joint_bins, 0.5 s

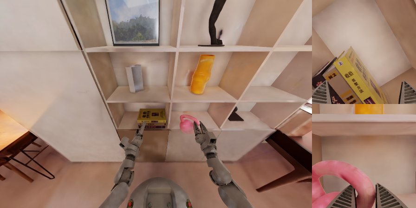R joints -83 -24 -6 -102 17 24 -14, 527 -301 185, 100 -5 1, -5 -100 0, 35. L joints 76 19 24 -99 -69 -28 -8, 528 153 141, 99 -12 -3, -4 -55 84, 119. Base. Camera 52 25 717, 81 1 -59, 0 -100 0

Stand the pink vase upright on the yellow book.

121 128 123 114 121 121 123 0 130 137 125 133 138 124 124 255 128 128 128
